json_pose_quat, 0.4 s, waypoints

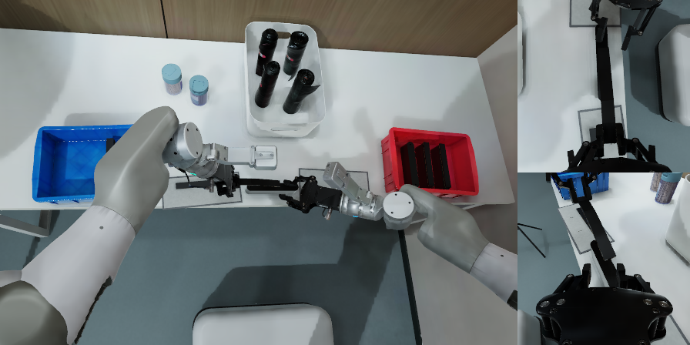R 504 11 73, 30 82 -49, 94 -35 -2, 31. L 516 148 107, 2 -47 -88, -100 -4 0, 15. Camera 298 210 875, 29 -15 -94, -2 -99 15
{"right": {"position": [0.504, 0.011, 0.073], "rotation": [0.294, -0.712, -0.489, -0.409], "gripper": 0.031}, "left": {"position": [0.516, 0.148, 0.107], "rotation": [0.169, 0.700, -0.671, 0.175], "gripper": 0.015}}

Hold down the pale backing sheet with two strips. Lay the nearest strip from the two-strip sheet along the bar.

{"right": {"position": [0.525, -0.036, 0.087], "rotation": [0.349, -0.620, -0.605, -0.359], "gripper": 0.032}, "left": {"position": [0.521, 0.102, 0.104], "rotation": [0.171, 0.693, -0.678, 0.174], "gripper": 0.010}}
